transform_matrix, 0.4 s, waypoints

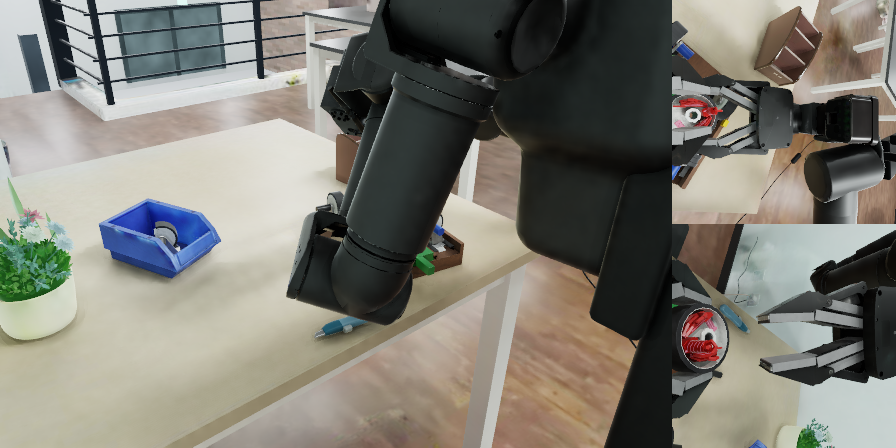R 329 -20 165, -32 88 -36, 94 34 0, 56. L 323 5 233, 33 -69 -64, -91 -42 -1, 29. Camera -322 627 551, 69 -54 -47, -62 -79 0
right matrix: -0.120 0.939 -0.322 0.329 0.335 0.344 0.877 -0.020 0.935 -0.002 -0.356 0.165; gripper: 0.056
left matrix: 0.267 -0.907 0.327 0.323 -0.583 -0.422 -0.694 0.005 0.767 -0.005 -0.641 0.233; gripper: 0.029

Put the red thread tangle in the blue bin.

right matrix: -0.121 0.939 -0.323 0.329 0.334 0.344 0.877 -0.020 0.935 -0.002 -0.355 0.165; gripper: 0.015
left matrix: 0.270 -0.908 0.322 0.337 -0.578 -0.420 -0.700 -0.028 0.770 0.003 -0.638 0.206; gripper: 0.028
